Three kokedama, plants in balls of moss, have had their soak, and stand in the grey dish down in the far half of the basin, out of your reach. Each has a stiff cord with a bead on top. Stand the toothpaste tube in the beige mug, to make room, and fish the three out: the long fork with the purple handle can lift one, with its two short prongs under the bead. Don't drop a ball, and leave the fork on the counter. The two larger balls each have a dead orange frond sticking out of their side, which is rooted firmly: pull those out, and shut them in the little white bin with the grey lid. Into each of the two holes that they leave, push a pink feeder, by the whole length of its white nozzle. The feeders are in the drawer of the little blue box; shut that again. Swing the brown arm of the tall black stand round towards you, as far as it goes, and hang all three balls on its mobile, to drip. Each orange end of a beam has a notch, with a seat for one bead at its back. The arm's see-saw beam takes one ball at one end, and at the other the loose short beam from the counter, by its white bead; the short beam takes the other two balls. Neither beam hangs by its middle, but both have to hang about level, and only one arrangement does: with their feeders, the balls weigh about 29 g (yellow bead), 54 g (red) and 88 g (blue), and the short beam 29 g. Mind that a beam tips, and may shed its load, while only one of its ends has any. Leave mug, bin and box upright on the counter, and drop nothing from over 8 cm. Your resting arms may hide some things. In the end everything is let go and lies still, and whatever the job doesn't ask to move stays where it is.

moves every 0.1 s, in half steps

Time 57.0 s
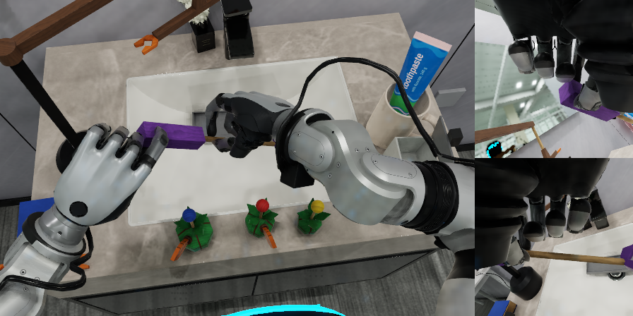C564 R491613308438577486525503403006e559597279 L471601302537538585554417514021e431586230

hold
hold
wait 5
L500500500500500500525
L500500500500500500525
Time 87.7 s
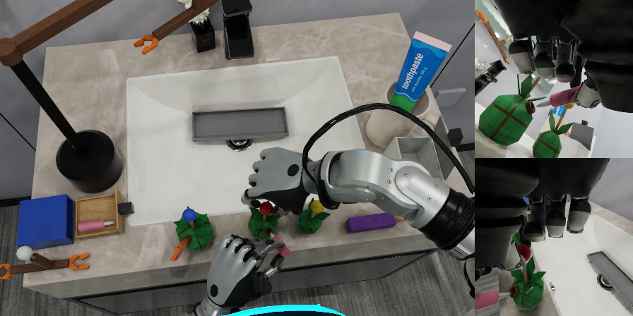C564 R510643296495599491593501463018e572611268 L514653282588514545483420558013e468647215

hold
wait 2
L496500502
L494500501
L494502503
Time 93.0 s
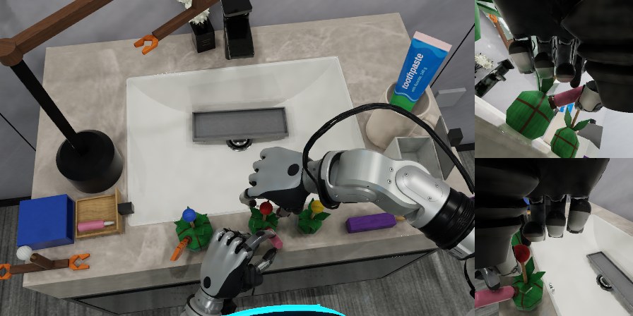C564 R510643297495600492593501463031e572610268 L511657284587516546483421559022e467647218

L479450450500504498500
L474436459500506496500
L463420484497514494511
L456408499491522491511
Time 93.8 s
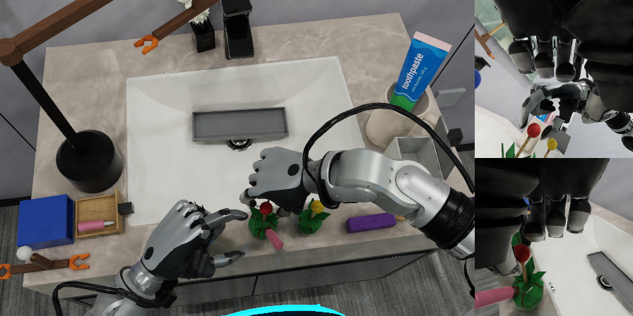C564 R510643296495599491593501463031e572610268 L497630283596526513510429570047e446638221

L429446549475540526516
L428472553475534532512
L430512551474530542516
L433538549473530549512
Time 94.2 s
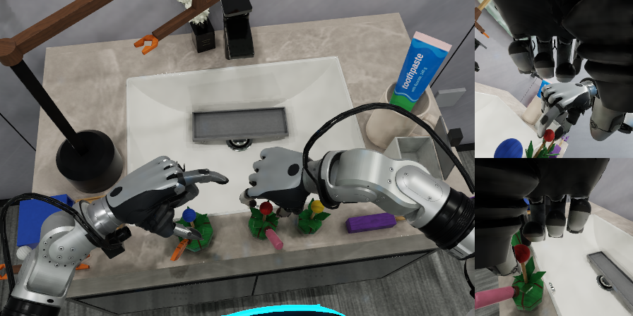C564 R510643296495599491593501463031e572610268 L486627291586548484543447573067e437627238

L435578546470528559512
L435604542469526565507
L442620532472520561500
L447624527476514560500
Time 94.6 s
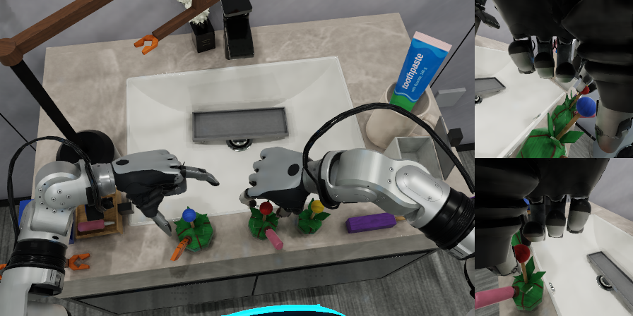C564 R510643296495599491593501463031e572610268 L478644297559570459570481569075e442623253

L456602518483508547500
L464576514488504535500
L473538509496500520500
L481512506499498508500
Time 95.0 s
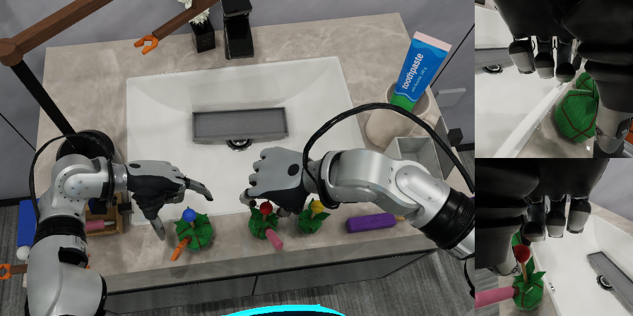C564 R510643296495599491593501463031e572610268 L474657298542576451575500566075e450622262

L485496507
L493488511
L495484514506496499500
L495484514506496499500
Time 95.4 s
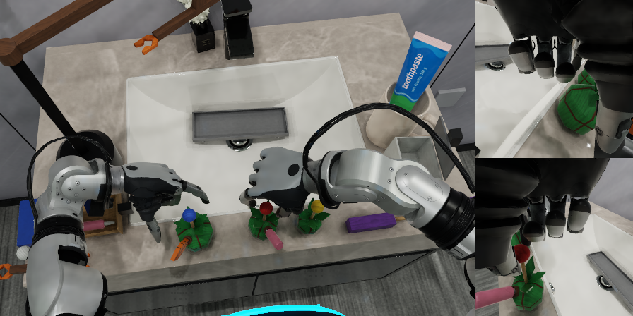C564 R510643296495599491593501463031e572610268 L473657297541576450575502566075e450621262

L499486512504496498500
L499492508
L498496504
hold
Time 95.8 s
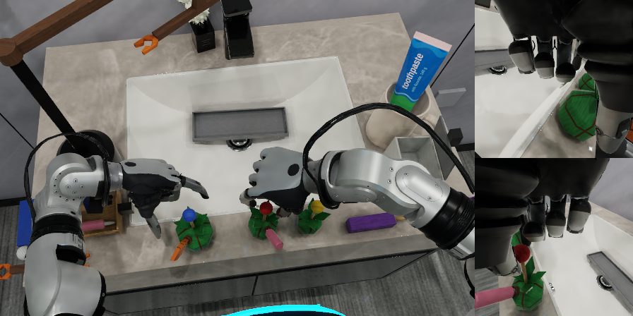C564 R510643296495599491593501463031e572610268 L473656299543577452574500567075e450621262

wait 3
R492482483 L513520487
R482464464 L525542474
R468460457506492501500 L527548469
R460466462512486501500 L527540477
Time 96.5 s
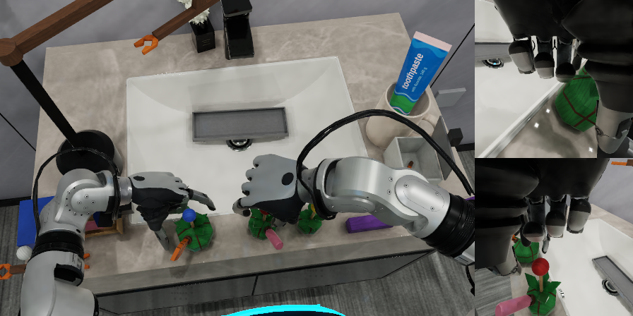C564 R506638291495600492594502466031e571610269 L476662295543577452574500567075e447625257

R434476461526472499500 L516524486
R410482457540460498500 L509518489
R400494454555454496495 L505512492
R406504456563456496495 L501508494
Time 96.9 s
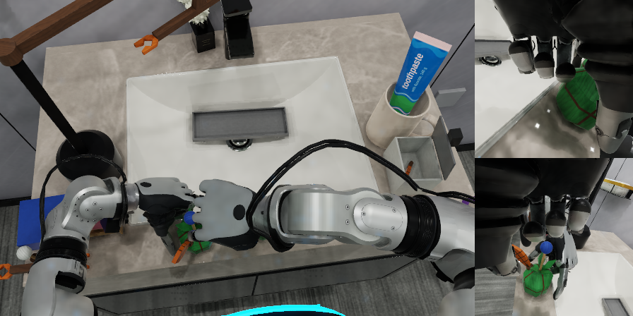C564 R491635282494599514599507491031e562611275 L477664294543577453574500567075e447627256

R430526461563464494500 L501506494
R449544467561472496500 L500506496
R474556477553482497500 L500506496498502500464
R486558480544486499500 L500506496498500500464
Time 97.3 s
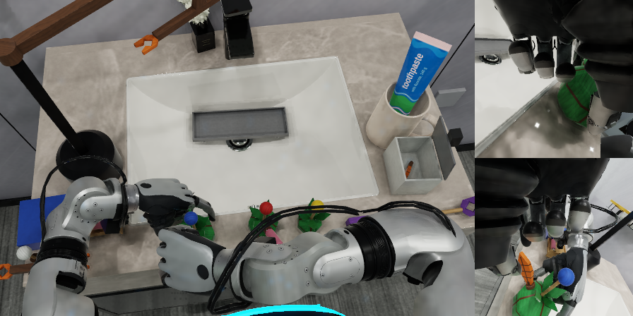C564 R483642277492590544599504509031e553616276 L477664294543577453574500567057e446627254

R495538489528492499500 L499500494500482500482
R495514493514494499500 L497498494500462500489
R496500496506496503500 L495496493500446500489
R496498496 L498496498500440502489
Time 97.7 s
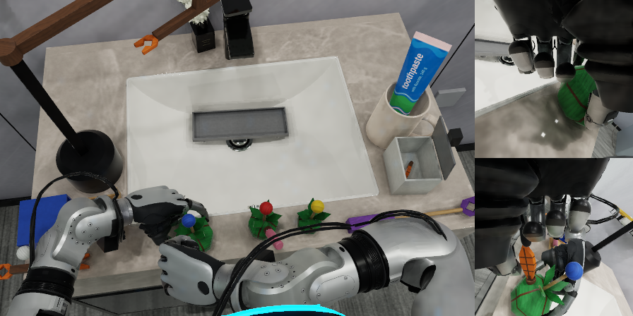C564 R483645276492586551599503512031e553618275 L476664291554576464557499582054e440629244

R496498496 L498498500500442500490
R496500496 L498500502502444502490
R496500496 L495500506502464502490
L495500506502482502490
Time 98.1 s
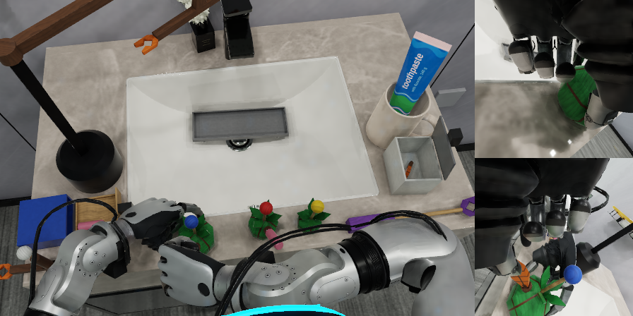C564 R483645276491585552599503512030e553618275 L477664290561576479533500594054e437630233

L493500505
L494502503
L494502503
L494502503
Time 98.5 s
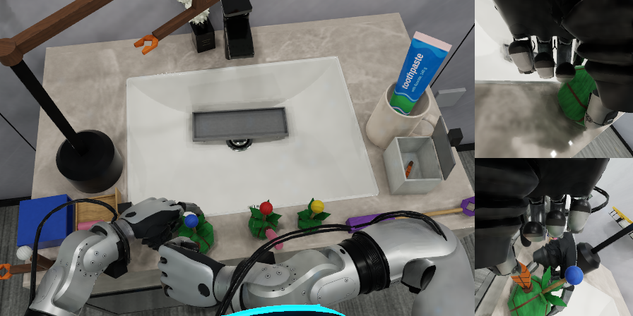C564 R482645276491585552599503512030e553618275 L477664290561576480532500595054e437630233

L496502502
L496500502
hold
hold
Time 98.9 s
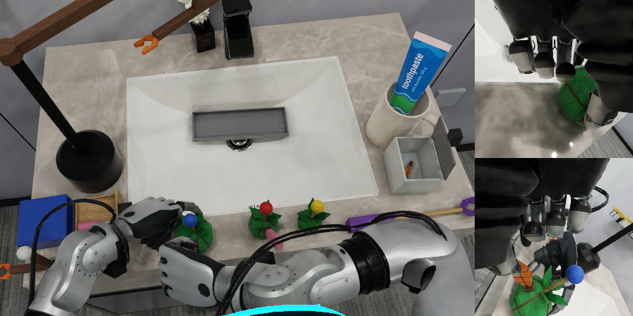C564 R482645276491585552599503512030e553619275 L476664290561576480531499595054e437630233

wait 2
R503516506504502500500
R509532511508504501500
R507536515506504501500
R502528518
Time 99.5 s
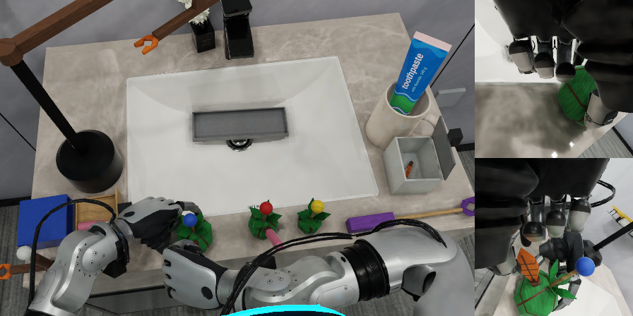C564 R483650277490584553599505512030e554621273 L476664290561577481531499595054e437630233

R500518516
R503512512
R503506506
R504504504
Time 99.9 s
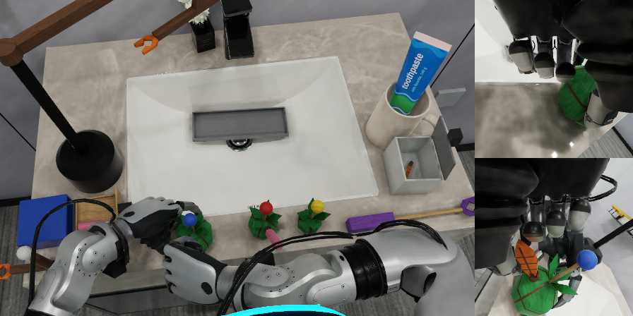C564 R483651278490584554599505511030e555622273 L476664290561577481531499595054e437630233

R504502502
R502502502
R502502502502500498471
R502502502502500498471
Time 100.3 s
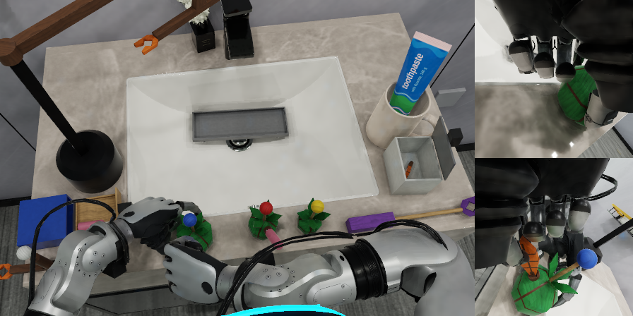C564 R483652278490584554599504511006e555621273 L476664290561577481531499595054e437630233

R502502502500500498494
hold
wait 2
R503492492
R504486482
